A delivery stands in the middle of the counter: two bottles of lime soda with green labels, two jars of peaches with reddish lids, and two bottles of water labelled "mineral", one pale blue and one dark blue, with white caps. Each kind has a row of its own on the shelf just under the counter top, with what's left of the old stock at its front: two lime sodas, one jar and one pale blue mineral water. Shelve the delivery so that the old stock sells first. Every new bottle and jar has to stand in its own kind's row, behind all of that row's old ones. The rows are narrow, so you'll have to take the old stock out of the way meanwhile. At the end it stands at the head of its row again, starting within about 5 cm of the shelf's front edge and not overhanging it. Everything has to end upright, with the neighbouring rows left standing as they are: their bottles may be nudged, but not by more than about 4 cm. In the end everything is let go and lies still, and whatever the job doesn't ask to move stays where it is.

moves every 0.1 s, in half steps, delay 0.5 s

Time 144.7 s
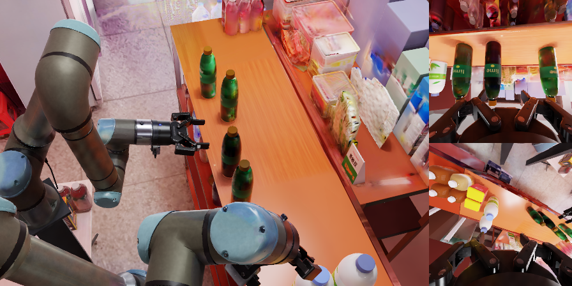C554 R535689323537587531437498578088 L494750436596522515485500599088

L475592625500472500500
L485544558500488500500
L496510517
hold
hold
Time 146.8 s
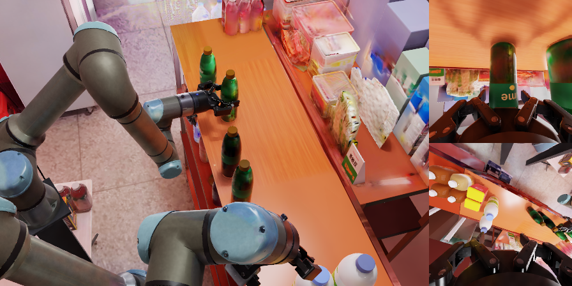C554 R535689323537587531437498578088 L515765493585523547452500588088

L500500500500500500460
L500500500500500500460
L499476502500500500460
L498454499500500500460
L486436492500506500460
L473438483500514500490
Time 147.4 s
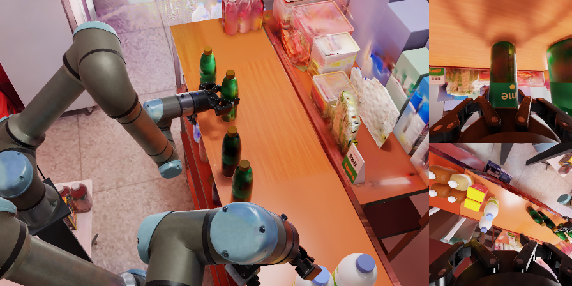C554 R535689323537587531437498578088 L515764492586522547452500588068

L466452478500518500490
L468464480500518500490
L481484489500510500490
L491490496
hold
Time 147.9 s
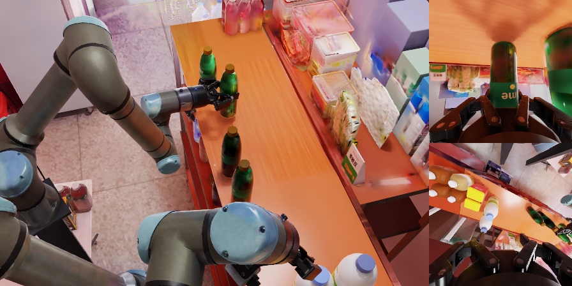C554 R535689323537587531437498578088 L513757492586523545454500589064

hold
hold
hold
hold
hold
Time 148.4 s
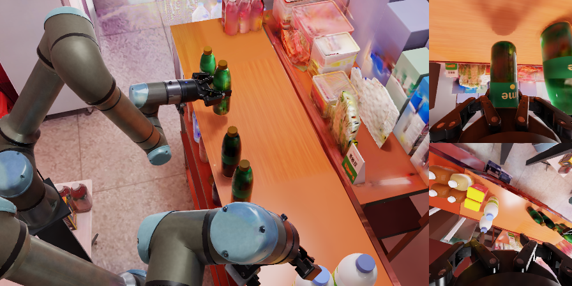C554 R535689323537587531437498578088 L508751489590523537462500593064

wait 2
L494508474500506500490
L471526406500524500490
L436544317500548500490
L396548257499566502490
L371536244499570502490
L366516277500562500490
L400504348500544500490
L450502432500520500490
L487504484
hold
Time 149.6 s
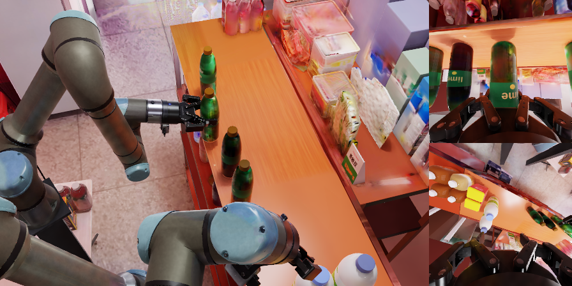C554 R535689323537587531437498578088 L495757456597523508492500600064

hold
hold
hold
hold
hold
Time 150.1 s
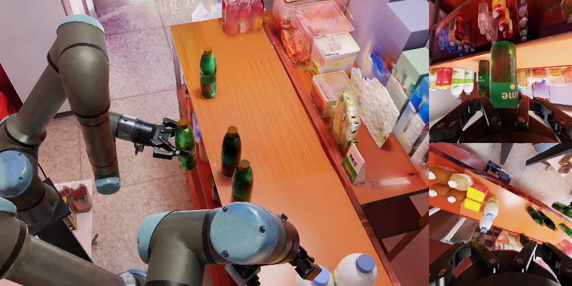C554 R535689323537587531437498578088 L480758431596522484516500599064

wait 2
L506508492
L522530472502502501490
L543562440
L555592409500504503490
L553616381499506502490
L540630364499508502490
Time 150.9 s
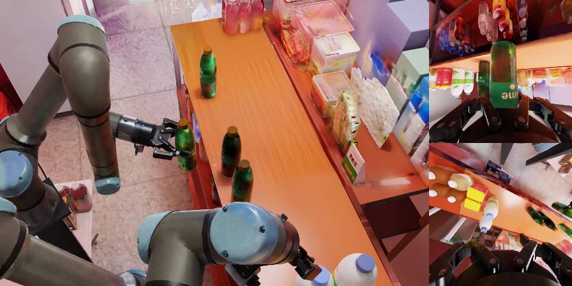C554 R535689323537587531437498578088 L480758431596522484516500599064

L520638355500508500490
L496634360
L475624377501504498490
L463604400500504497490
L464580430
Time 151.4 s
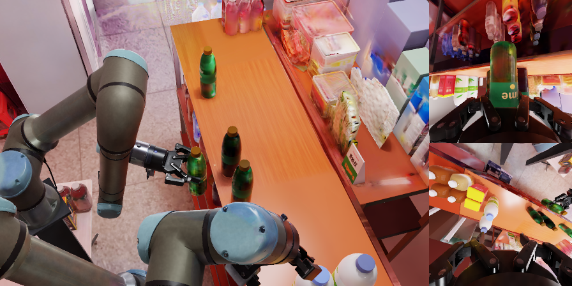C554 R535689323537587531437498578088 L489776413595524482519500598064

L475548460498504499490
L487520484
L498504496
hold
hold
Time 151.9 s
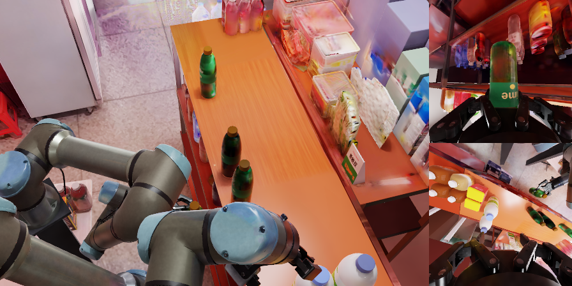C554 R535689323537587531437498578088 L486804385595523478523500597064

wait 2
L508510496
L530540485
L561578470
L593610456
L614624443
L626626440
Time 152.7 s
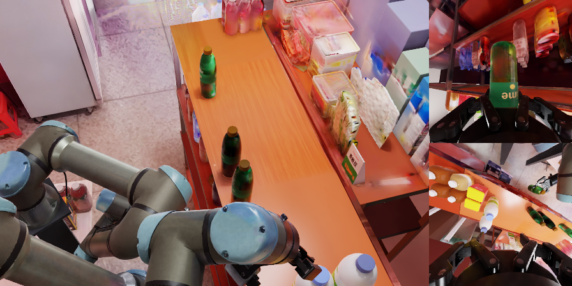C554 R535689323537587531437498578088 L484808381594522476525500597064

L624616439
L617596446
L594572454
L561544472
L525518489
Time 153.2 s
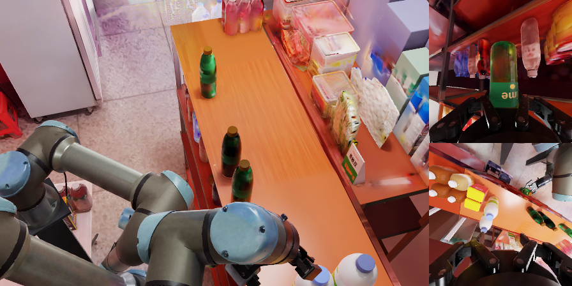C554 R535689323537587531437498578088 L502829372594522476524500597064

L506504499
hold
hold
hold
L511502505500494500490
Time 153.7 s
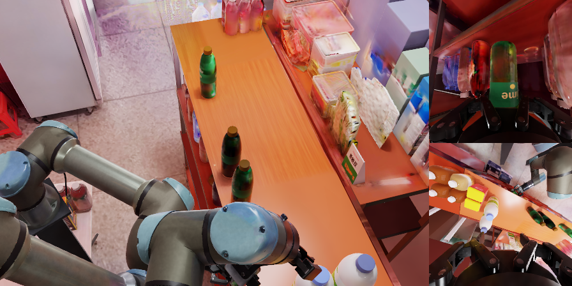C554 R535689323537587531437498578088 L524846362594522476524500597064

L522504511500488500490
L530506514500482500490
L530506514500484500490
L519504508500490500490
L520504509500490500490
L521506512502486501490
L528508515500482500490
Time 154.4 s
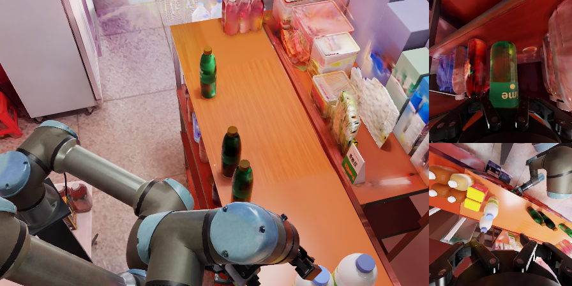C554 R535689323537587531437498578088 L526847363596522481520500598064

L528508515500484500490
L530506514500484500490
L519504508499490502490
L519504508499490502490
L523504509500490500490
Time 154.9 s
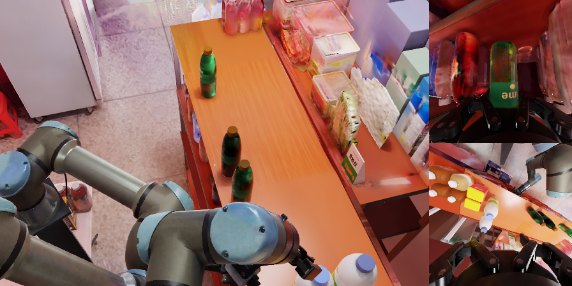C554 R535689323537587531437498578088 L532848366597522491509500600064

L531504515500486500490
L530506514500486500490
L530508514500486500490
L527506514500486500490
L526506511500490500490
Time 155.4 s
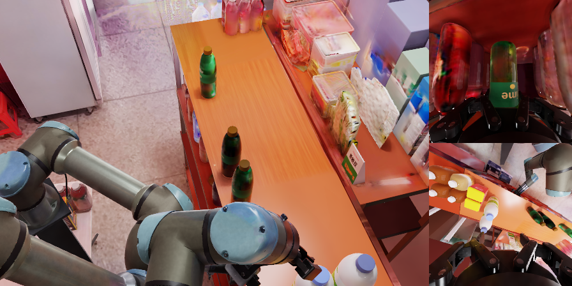C554 R535689323537587531437498578088 L537849369597523501499500600064

L527506510500494500490
L530506509
L529508511500496500490
L529508511500496500490
L531508512500494500490
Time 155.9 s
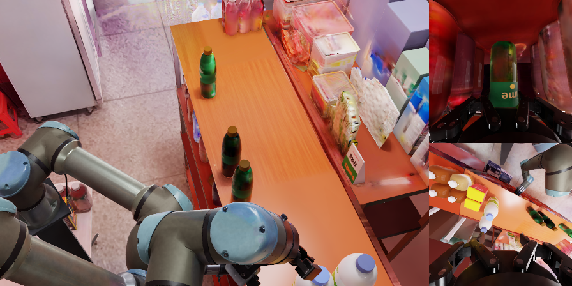C554 R535689323537587531437498578088 L544850372597523511488500599064

L531506512
L526506509500496500490
L525506510500496500490
L526508509
L529506511499496502490
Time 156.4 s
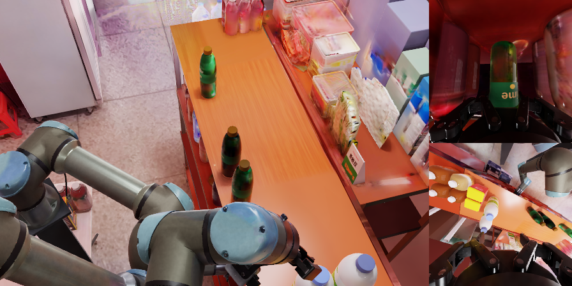C554 R535689323537587531437498578088 L551851374596522515485500599064

L530506509
L531506512500496500490
L531506512
L529508511502496501490
L525506510
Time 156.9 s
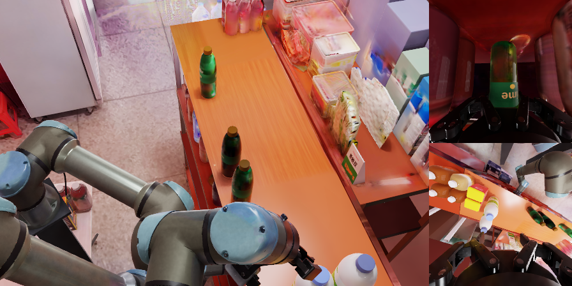C554 R535689323537587531437498578088 L557852376596522517482500598064

L526508509
L525508510500496500490
L527508507
L524506507
L521506508
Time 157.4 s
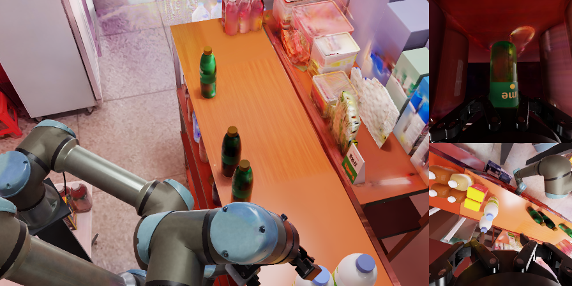C554 R535689323537587531437498578088 L564853378595523520480500598064

L519506508500498500490
L517506507
L515504506
L514504505500498500490
L512504504
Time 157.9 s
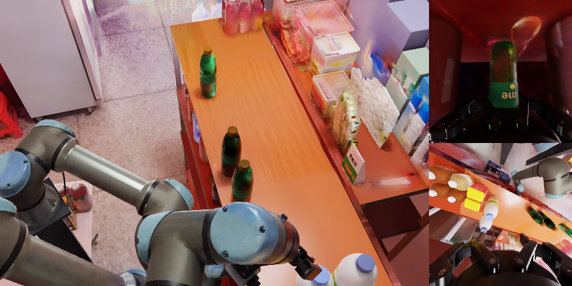C554 R535689323537587531437498578088 L570855380595523522478500598064

L512504504
L509504504
L508506503500498500490
L505508503
L505508503
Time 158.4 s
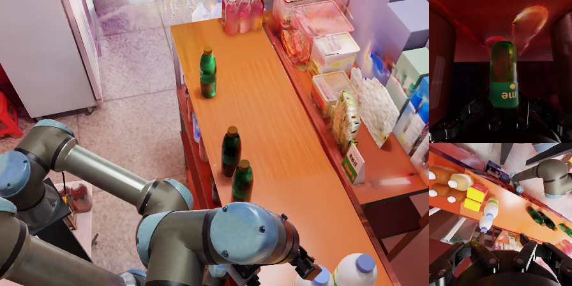C554 R535689323537587531437498578088 L574855381595523523477500597064

L504508501
L503508502
L502508501
L502506501
L504506501
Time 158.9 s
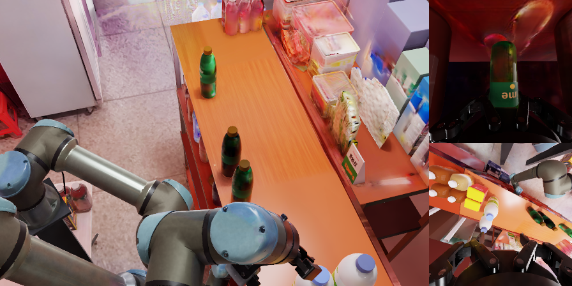C554 R535689323537587531437498578088 L576856382595522524476500597064

L503506502
L503506502
L502506501
L503506500
L502506501
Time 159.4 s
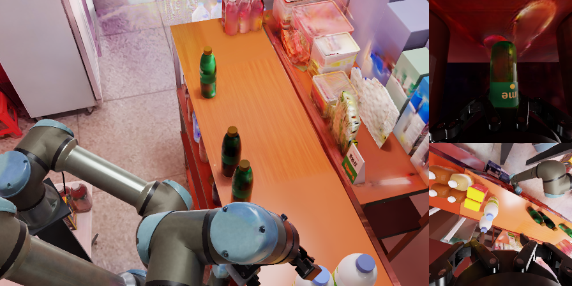C554 R535689323537587531437498578088 L577858382594522524476500597064

L503506502
L503506502
L502506501
hold
hold
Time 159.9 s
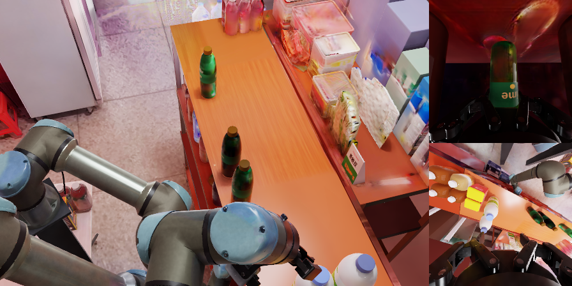C554 R535689323537587531437498578088 L577859383594522524476500597064

hold
hold
L500500500500498500524
L500500500500498500524
L471476492500502500524
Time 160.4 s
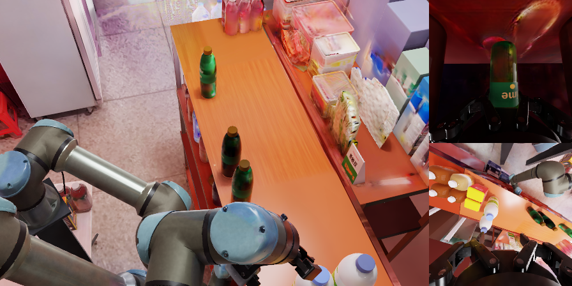C554 R535689323537587531437498578088 L578859383594522524476500597064

L442454478500506500518
L416424470500508500507
L413414467500508500500
L406412467500510500500
L406414467500510500500
L409418470500510500500
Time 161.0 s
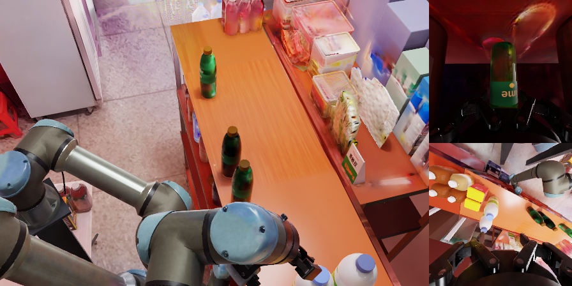C554 R535689323537587531437498578088 L575858383594523524476500597085

L411418473500508500500
L437444492
L460466508498498499500
L481486521
L479484522500494500500
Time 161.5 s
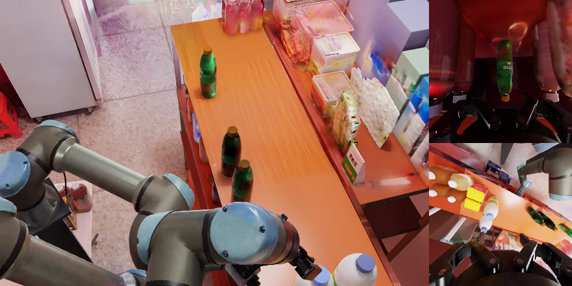C554 R535689323537587531437498578088 L554840376596523517483500599088

L481484521
L479482522500494500500
L483486517
L483488520
L483492520500496500500
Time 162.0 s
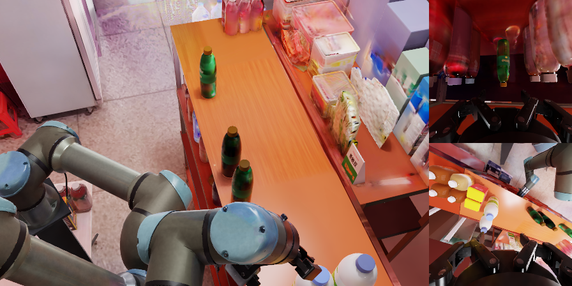C554 R535689323537587531437498578088 L542830376596523515484500599088

L481492526
L480492528500494500500
L481490526
L481490526498496499500
L483492527498496499500
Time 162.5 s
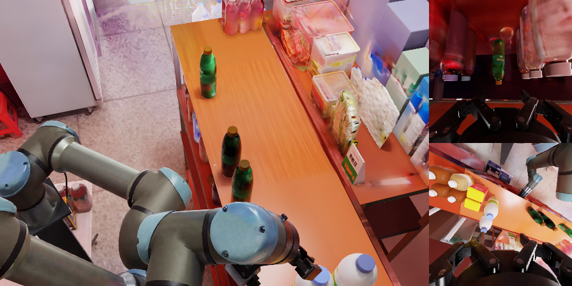C554 R535689323537587531437498578088 L537828380596523518482500598088

L481492526
L483494527500496500500
L480496528
L483498527
L480498528500498500500
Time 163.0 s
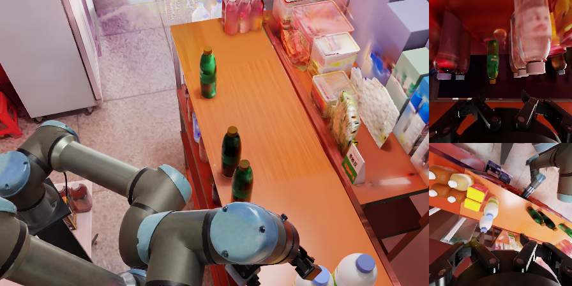C554 R535689323537587531437498578088 L533827386595523521479500598088

L480500528
L479502527500496500500
L479502529
L480502528
L479502529
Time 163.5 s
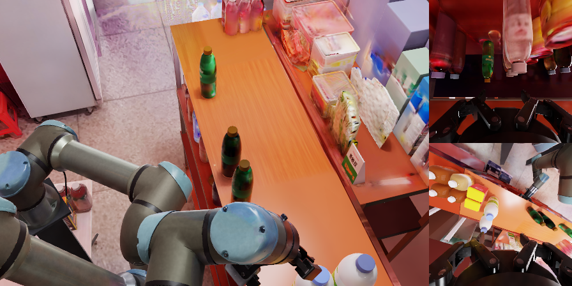C554 R535689323537587531437498578088 L528826392595523523477500597088

L480504528
L480506528
L480506528
L479506527
L479506527502498501500
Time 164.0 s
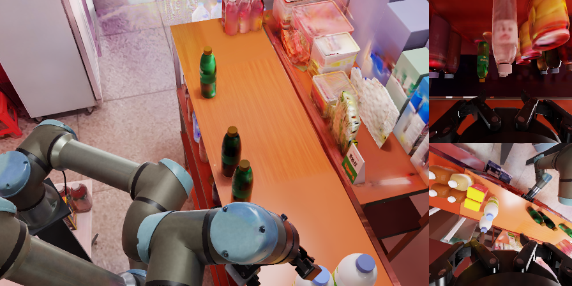C554 R535689323537587531437498578088 L524826398594523524475501597088

L479506527
L480504528
L479504529
L480504528
L479506527
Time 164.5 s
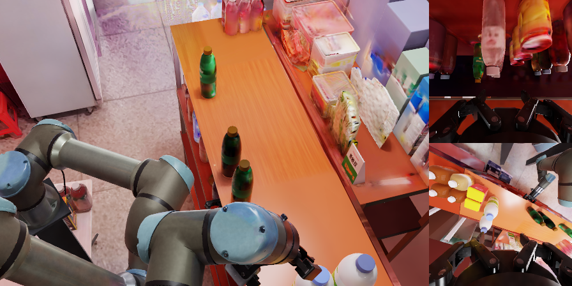C554 R535689323537587531437498578088 L520827404594523524475501597088

L480506528
L480506528
L480506528500498500500
L479506527
L479506527
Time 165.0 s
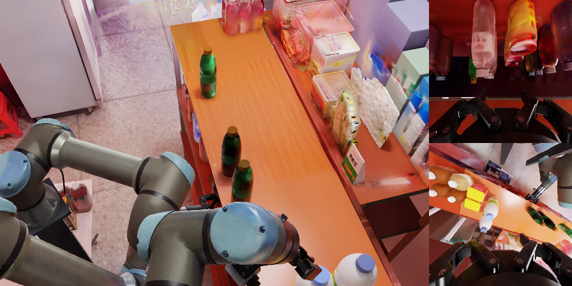C554 R535689323537587531437498578088 L515827410594523525474500597088

L480504528
L480504528
L480504528
L479506527
L479506527
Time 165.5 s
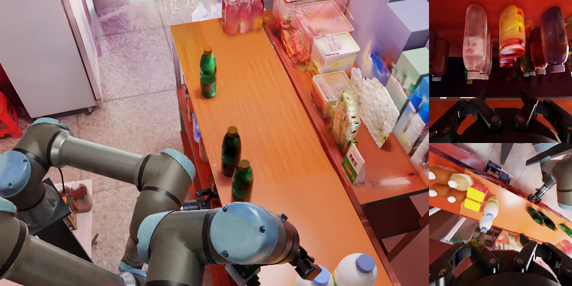C554 R535689323537587531437498578088 L511828416594523526474500596088

L479506527500498500500
L479504529
L480504528
L479504529
L480502528
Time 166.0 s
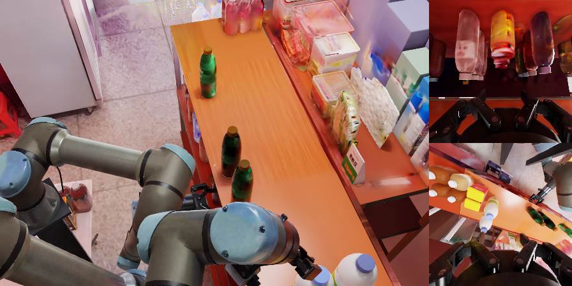C554 R535689323537587531437498578088 L507829422594522526474500596088

L480500528
L480500528
L480502528
L480502528500498500500
L480500528
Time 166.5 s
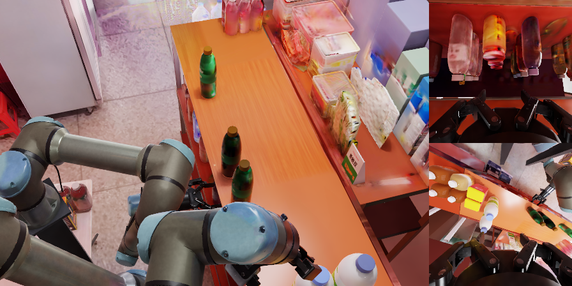C554 R535689323537587531437498578088 L502830428594522526473500596088

L479500527
L480496528
L481494526
L483490527
L485488528
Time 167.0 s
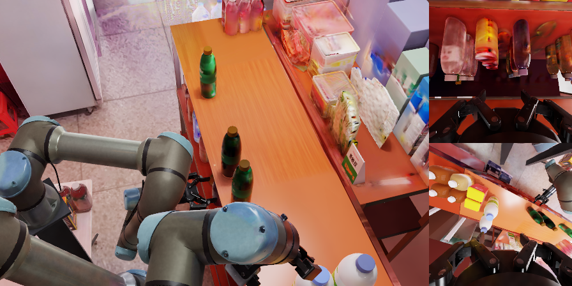C554 R535689323537587531437498578088 L498830434594522527473500596088

L485486528500498500500
L485488528
L486486527
L486488527
L474462550
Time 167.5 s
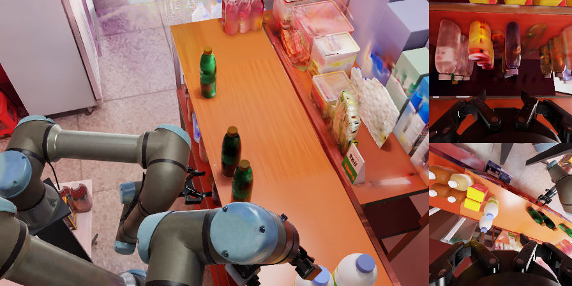C554 R535689323537587531437498578088 L494829440594522527472500596088

L462440578
L453418597
L456418594500498500500
L458416590
L458416593500496500500
